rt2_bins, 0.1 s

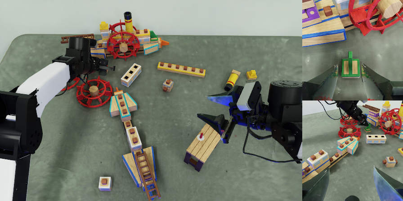R 347 -150 207, 46 80 -38, 87 -50 0, 59. L 640 191 54, 69 -16 -70, -22 -97 0, 32. Camera 5 -8 708, 58 0 -81, 1 -100 0

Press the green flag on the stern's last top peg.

0 128 128 128 128 128 128 82 130 127 126 128 128 128 164
